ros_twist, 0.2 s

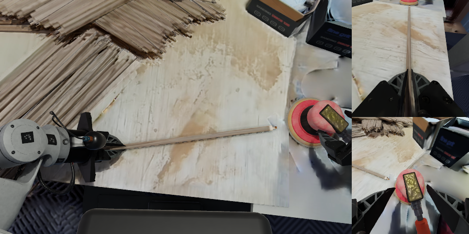R 265 -343 85, 53 34 -78, 52 -86 -2, 81. L 210 126 11, 10 -64 -76, -99 -16 0, 11. Camera 110 -3 815, 21 1 -98, 3 -100 0

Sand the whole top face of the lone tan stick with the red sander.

right_twist: {linear: {x: 0.048, y: 0.035, z: -0.093}, angular: {x: 0.06, y: -0.01, z: 0.03}}
right_gripper: {position: 0.082}
left_twist: {linear: {x: 0.000, y: 0.000, z: 0.000}, angular: {x: 0.00, y: 0.00, z: 0.00}}
left_gripper: {position: 0.000}
